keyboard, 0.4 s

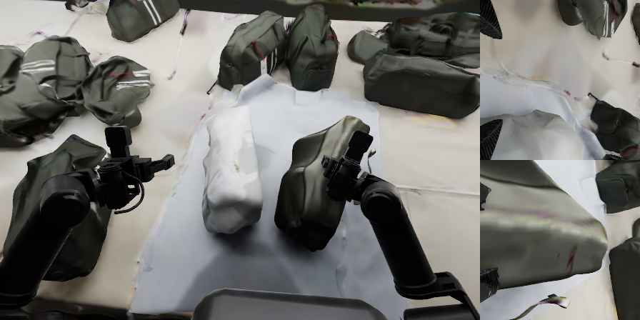R 335 698 382, 33 72 61, 87 0 -48, 45. L -275 650 383, 3 68 73, 100 -5 1, 95. Camera 957, 0 87 49, 100 0 0

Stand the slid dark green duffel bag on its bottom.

R> a48 f23 s25 k1 q13 x45 L> a100 f5 s22 e1 x1
